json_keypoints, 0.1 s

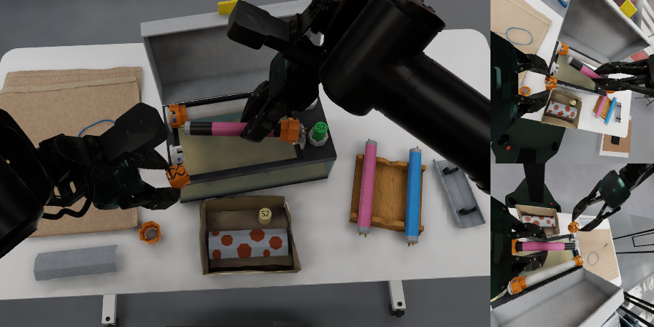R 500 1 200, -8 50 -86, 99 -9 -14, 24. L 421 131 173, 30 -41 -86, -90 -43 -10, 41. Camera 152 5 824, 41 0 -91, -2 -100 -1
{"right": {"points": [509.4, -59.2, 303.4, 478.1, 3.1, 203.3, 521.3, -0.7, 197.0]}, "left": {"points": [384.9, 180.8, 276.6, 393.4, 118.0, 170.2, 448.0, 144.2, 176.5]}}

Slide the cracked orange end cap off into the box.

{"right": {"points": [503.8, -69.7, 307.2, 480.3, -2.4, 208.8, 517.0, -11.2, 201.5]}, "left": {"points": [370.4, 154.2, 264.8, 388.0, 89.4, 161.5, 434.1, 120.5, 164.8]}}
